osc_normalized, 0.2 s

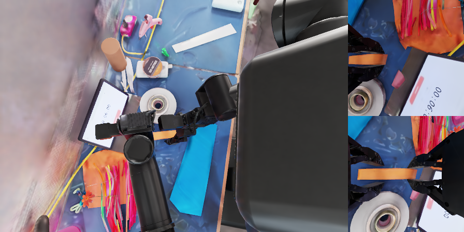R 247 -107 23, 47 18 -86, 36 -93 0, 46. L 330 -74 57, 2 1 -100, 34 -94 0, 30. Camera 187 43 925, 5 -25 -97, -98 -20 0

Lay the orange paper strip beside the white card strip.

[0.006, 0.002, -0.010, 0.011, -0.002, -0.001, 0.50, 0.000, 0.000, 0.000, 0.000, 0.000, 0.000, 0.47]
